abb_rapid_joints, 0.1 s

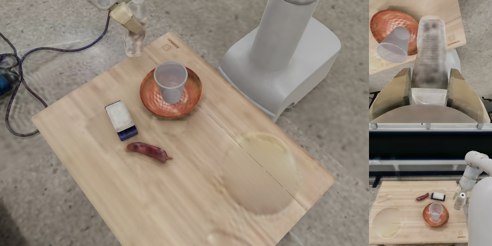R joints 3 44 2 68 17 96 -150, 506 -209 249, -45 28 -85, -47 -88 -4, 71. Camera 841 381 888, -30 -34 -89, -75 66 0
MoveAbsJ [3.2,44.0,2.0,68.2,16.7,96.0,-150.2], vmax, fine, tool0;
g_MoveTo 71.0;

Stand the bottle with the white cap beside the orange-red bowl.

MoveAbsJ [1.8,55.8,-3.8,62.3,23.2,98.7,-153.5], vmax, fine, tool0;
g_MoveTo 54.4;
